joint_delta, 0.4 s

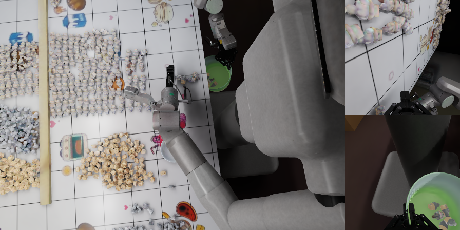R joints -9 70 -66 -87 6 -34 34, -4 -241 -58, -27 74 -61, 96 20 -18, 3. L joints -27 10 68 -81 -120 35 25, 239 -224 46, -15 -85 -51, 0 -52 86, 0. Camera 274 110 898, -2 -18 -98, -99 12 0

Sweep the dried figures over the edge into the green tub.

R501477497454486565490497 L498510497532519512458500
